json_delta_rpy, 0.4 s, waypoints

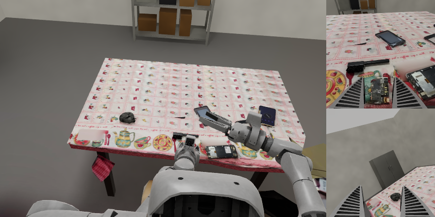R 614 -96 249, 44 90 2, 81 -39 -44, 81. L 611 -52 46, 81 -13 -58, -16 -99 0, 59. Camera -114 45 988, 71 4 -70, 9 -100 4

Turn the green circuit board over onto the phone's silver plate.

{"right": {"position": {"x": 0.0, "y": -0.1, "z": -0.1}}, "left": {"position": {"x": 5.7, "y": -2.4, "z": -29.8}, "rotation": {"roll": 0.0, "pitch": 0.0, "yaw": -0.5}, "grip": 0.50}}
